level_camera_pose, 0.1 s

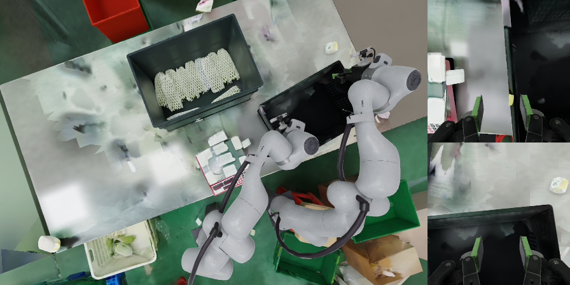R 628 974 404, -18 88 45, 90 -3 43, 55. L 328 1079 115, -12 96 25, 90 -1 44, 55. Camera 1355, -1 100 6, 100 1 0
R657744351482588545590497543055 L582770279488596525590499544055

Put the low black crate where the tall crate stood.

R656743352477587544589500545055 L585772281486596525588501548055
